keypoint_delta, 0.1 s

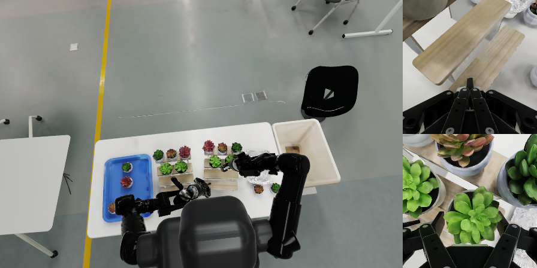R 141 1172 357, -15 94 30, 90 0 45, 76. L 25 1287 265, 52 76 39, 60 0 -80, 0. Camera 1356, -1 91 41, 100 1 0

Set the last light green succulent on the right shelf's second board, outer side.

R503478492504500502496499499 L500500500
